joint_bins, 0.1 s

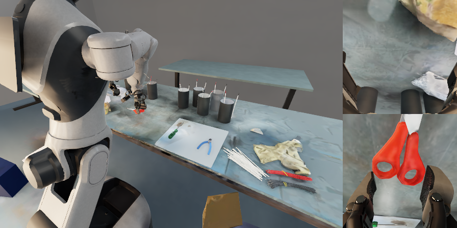R joints -167 111 121 -62 11 -26 37, 385 61 59, 0 0 -100, 97 23 0, 62. L joints -35 -42 66 -101 134 -25 35, 370 340 136, 0 0 -100, -8 100 0, 120. Camera -315 -642 592, 73 46 -50, 52 -85 -1

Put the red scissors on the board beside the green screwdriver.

128 128 128 128 128 129 128 94 128 128 128 128 128 128 128 255
